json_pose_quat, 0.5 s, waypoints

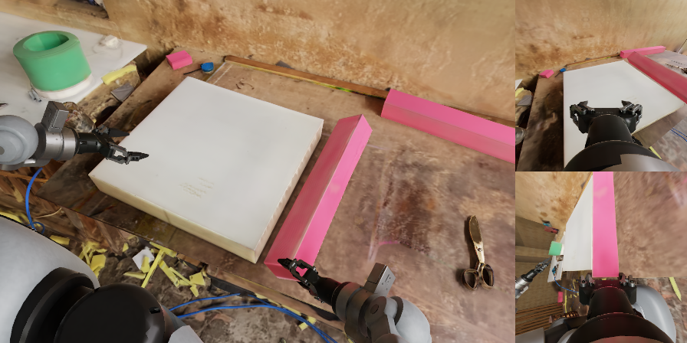R 285 -358 105, 41 67 -62, -12 -63 -77, 69. L 470 103 211, 67 -42 -62, -53 -85 0, 102. Camera -31 -373 883, 59 17 -79, 28 -96 0
{"right": {"position": [0.285, -0.358, 0.105], "rotation": [0.406, -0.887, 0.144, -0.165], "gripper": 0.069}, "left": {"position": [0.470, 0.103, 0.211], "rotation": [0.123, 0.864, -0.246, 0.421], "gripper": 0.102}}

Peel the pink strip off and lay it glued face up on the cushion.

{"right": {"position": [0.282, -0.357, 0.131], "rotation": [0.538, -0.809, 0.158, -0.175], "gripper": 0.027}, "left": {"position": [0.459, 0.132, 0.226], "rotation": [0.122, 0.863, -0.247, 0.424]}}
